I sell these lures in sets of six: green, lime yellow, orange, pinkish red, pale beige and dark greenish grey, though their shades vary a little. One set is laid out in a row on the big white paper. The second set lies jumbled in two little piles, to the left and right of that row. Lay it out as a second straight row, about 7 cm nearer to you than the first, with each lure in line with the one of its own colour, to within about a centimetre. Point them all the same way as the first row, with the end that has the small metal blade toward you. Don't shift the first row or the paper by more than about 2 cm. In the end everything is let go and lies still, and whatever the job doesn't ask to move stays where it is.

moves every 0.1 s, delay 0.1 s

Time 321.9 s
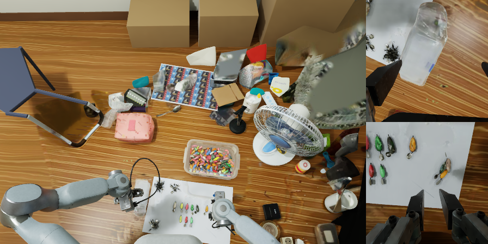C562 R534857296499600501600501500022e604771239 L426844316500600501406500466101e366710284

R503500499
R503500499
hold
hold
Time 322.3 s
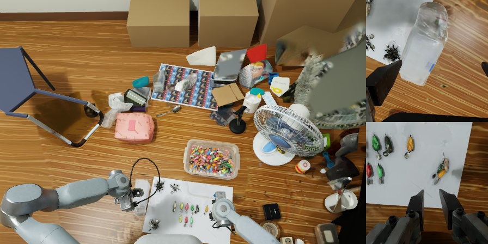C562 R535857295500600501600500500022e605771238 L426844316500600501406500466101e366710284

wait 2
R506512504499503500500
R512525508499506500500
R521539514500510500500e505495508
R524547514500512500500e505494511
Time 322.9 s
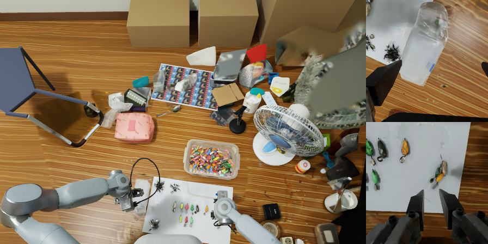C562 R538863298499600500600501494022e605771239 L427844316500600501406500466101e366710284

R528542514500510498500
R521535511499508498500
R510519506500505499500e499499508
R504506503e503496507
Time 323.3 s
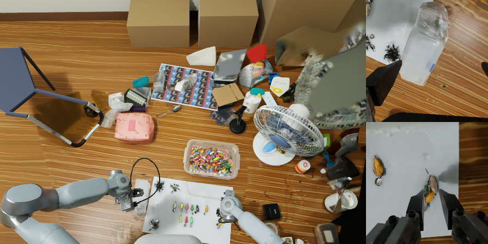C562 R546878302500600500598500481022e605770241 L427844316500600501406500466101e366710284

hold
hold
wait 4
R500506501500502500500
R500511501500504500500
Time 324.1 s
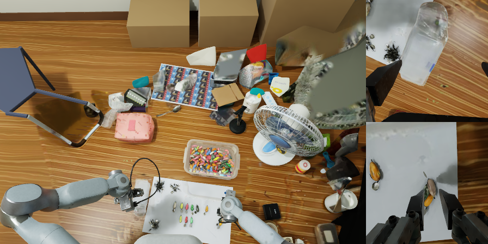C562 R547879302500600500598500480022e606770243 L427844316500600501406500466101e366710284

R500516500500504500500
R501519499500504500500e498500509
R501518498e499498511
R503514500
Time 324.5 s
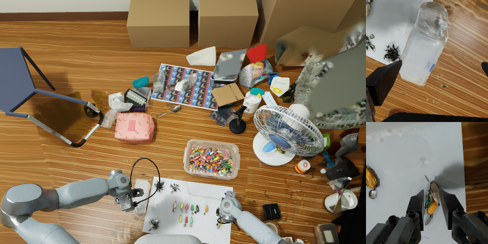C562 R546886302499600500597501474022e604771244 L427844316500600501406500466101e366710284

R502510500
R501507500
R501503500e501498506
R501501500e501497506
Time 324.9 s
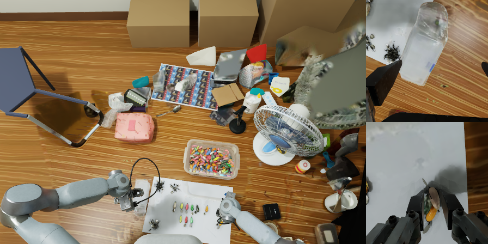C562 R546889302499600500597501474022e604771246 L427844316500600501406500466101e366710284

R501500501
hold
hold
hold
R500500500500500500486
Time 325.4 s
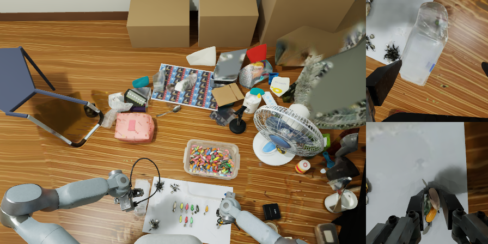C562 R547889302500600500597500474022e604770247 L427844316500600501406500466101e366710284

R501500500500500500486
R500500500500500500490
hold
hold
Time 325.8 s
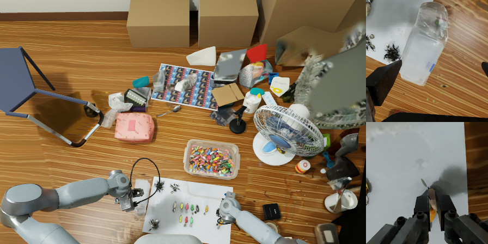C562 R547889302500600500597500474010e604770247 L427844316500600501406500466101e366710284

R501499500
R501494500e505493508
R500489500e507490509
R499482502
R499477500
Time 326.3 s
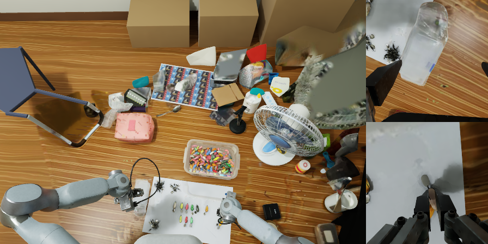C562 R547886302500600500596500474010e606768249 L427844316500600501406500466101e366710284

R499478501
R498482502
R498490502
R499496501
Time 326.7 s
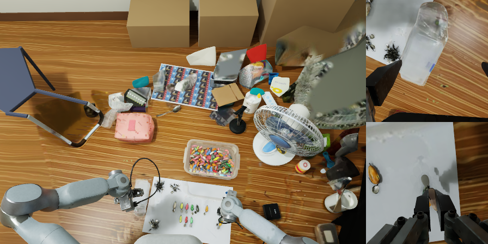C562 R547879302500600500597500474010e609765249 L427844316500600501406500466101e366710284

hold
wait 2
R499499500500497500500
R496499500500494500500
R490500500500487500500
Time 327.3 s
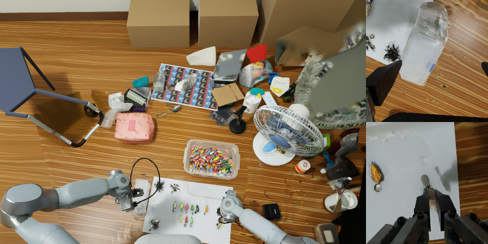C562 R546879302500600500597500476010e609765249 L427844316500600501406500466101e366710284

R484500499500482500500
R477500498500474501500e495497524
R473500498500468501500e494495530
R469499498501462500500
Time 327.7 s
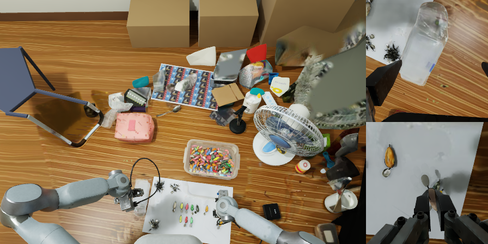C562 R540879302500600500600500507010e607764257 L427844316500600501406500466101e366710284

R465500497500458500500
R465500496500456500500e473458590
R472499501502454498500e459452593
R475500501502454498500
